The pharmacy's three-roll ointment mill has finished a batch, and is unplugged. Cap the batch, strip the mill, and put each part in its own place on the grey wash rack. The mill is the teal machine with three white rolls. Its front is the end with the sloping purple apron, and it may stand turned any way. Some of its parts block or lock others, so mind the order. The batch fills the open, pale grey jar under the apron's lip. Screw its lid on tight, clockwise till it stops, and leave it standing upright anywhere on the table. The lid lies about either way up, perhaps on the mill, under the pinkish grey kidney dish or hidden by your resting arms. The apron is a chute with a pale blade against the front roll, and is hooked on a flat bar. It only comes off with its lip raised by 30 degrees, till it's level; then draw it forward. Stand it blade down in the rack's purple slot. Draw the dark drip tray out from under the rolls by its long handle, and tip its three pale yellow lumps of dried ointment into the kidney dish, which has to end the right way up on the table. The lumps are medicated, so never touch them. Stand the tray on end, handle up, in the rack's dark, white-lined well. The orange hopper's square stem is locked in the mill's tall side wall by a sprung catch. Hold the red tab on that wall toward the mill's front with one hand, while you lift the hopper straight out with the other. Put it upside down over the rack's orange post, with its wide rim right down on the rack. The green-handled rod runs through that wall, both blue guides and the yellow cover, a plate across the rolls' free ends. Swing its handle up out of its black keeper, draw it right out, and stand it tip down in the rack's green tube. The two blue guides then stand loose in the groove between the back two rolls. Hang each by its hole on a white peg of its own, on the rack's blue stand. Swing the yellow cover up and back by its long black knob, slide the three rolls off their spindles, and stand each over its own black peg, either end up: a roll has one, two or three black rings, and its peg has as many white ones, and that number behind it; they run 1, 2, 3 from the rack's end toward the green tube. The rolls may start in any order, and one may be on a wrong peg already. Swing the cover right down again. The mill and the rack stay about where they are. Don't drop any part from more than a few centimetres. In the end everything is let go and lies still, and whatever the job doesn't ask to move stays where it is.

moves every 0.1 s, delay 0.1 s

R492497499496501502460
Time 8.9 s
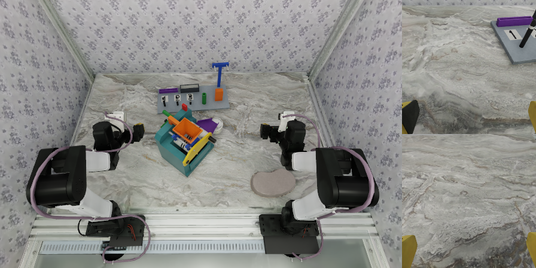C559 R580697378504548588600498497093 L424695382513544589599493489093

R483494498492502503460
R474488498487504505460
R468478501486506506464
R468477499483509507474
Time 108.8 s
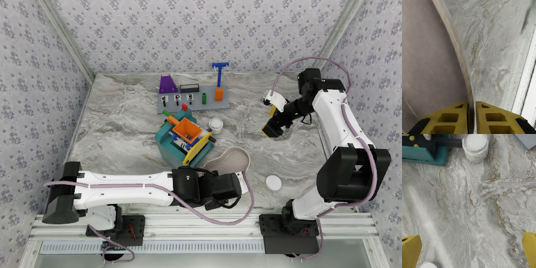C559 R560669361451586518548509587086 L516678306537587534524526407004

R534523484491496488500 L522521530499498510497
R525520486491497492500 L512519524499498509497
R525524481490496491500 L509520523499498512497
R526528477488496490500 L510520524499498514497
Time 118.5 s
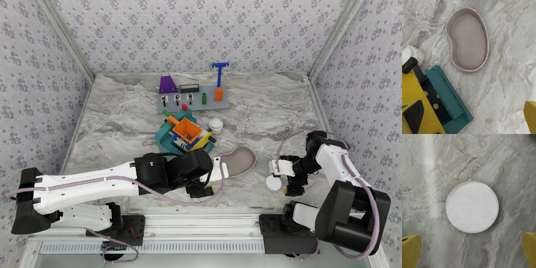C559 R575703319470596499502502600085 L504667317551576539522532408085

R492500499502496505500 L487461504511507465500
R493500499501497505500 L486461503511507465500
R494500499501498504500 L485462503511507465500
R496500500 L485461501511508465500
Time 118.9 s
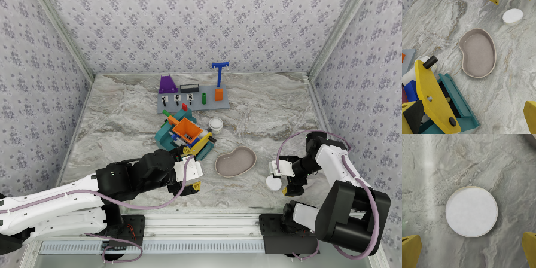C559 R574702320468595500499500600085 L494662317570558542527532409085

R497500499 L485463500511509465500
L485464498512510465500
L494467496511509472500
L495468494511510474500
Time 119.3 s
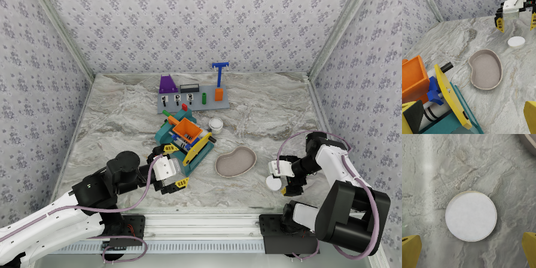C559 R573702320465594500498499600085 L484658319584533543535528411085

L495468494511509475500
L490473496511507476500
L494474494510507480500
L496471492510507481500
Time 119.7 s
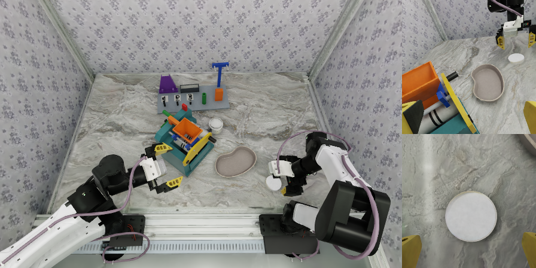C559 R573702320465594500498499600085 L480655319590517541535527410085

L496475493509507483500
L494478494508505483500
L493479494508505484500
L493479493508505484500
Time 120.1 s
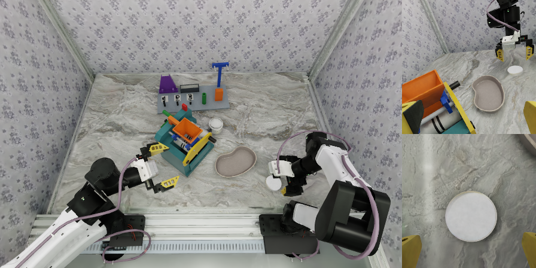C559 R573702320465594500498499600085 L479654319592508538535526410085

L492479493509504484500
L495480493509504487500
L498481493508504490500
L499481494507503492500
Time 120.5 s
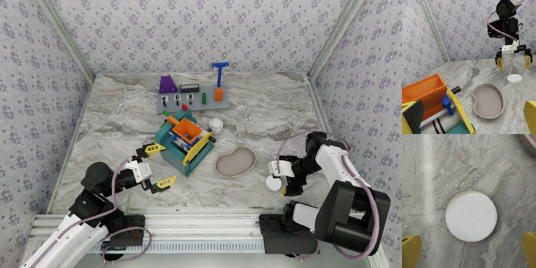C559 R573702320465594500498499600085 L477653318593501537536524410085

L499484495507502493500
L498486497507501494500
L498486497507501494500
L498487498506500495500
